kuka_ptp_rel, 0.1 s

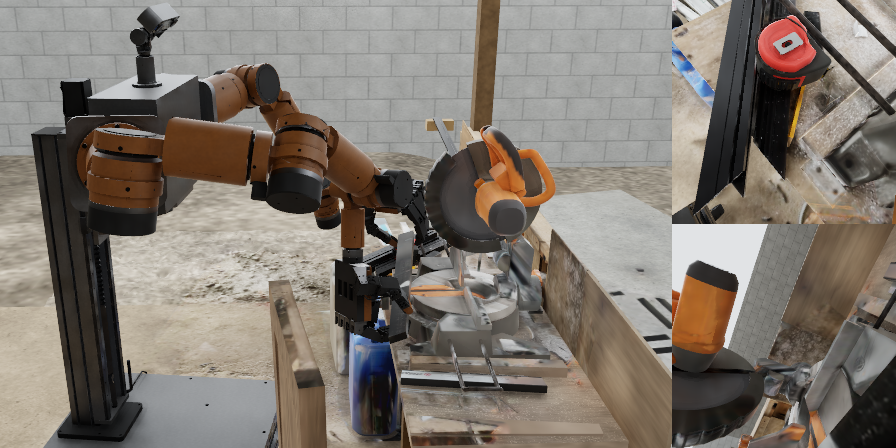R joints -7 73 148 51 -79 64 -149, 560 -280 142, 97 20 -16, 22 -32 92, 13, tips -92 -82 140, -93 -107 138, -66 -120 135, -37 -90 43, -19 -109 35. L joints -104 -65 -52 93 -104 35 -90, 549 189 139, 21 -2 -98, 97 15 21, 37, tips -96 75 149, -105 126 151, -72 133 147, -36 90 43, -19 109 35. Camera 553 -1776 902, -9 93 -34, 99 10 0

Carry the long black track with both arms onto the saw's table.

R: PTP_REL {A1 -0.25, A2 1.05, A3 0.05, A4 -1.32, A5 0.04, A6 0.09, A7 0.35}
R: GRIP(10.1)
L: PTP_REL {A1 -0.06, A2 0.88, A3 -0.32, A4 -0.27, A5 0.42, A6 -0.46, A7 -1.21}
L: GRIP(34.9)
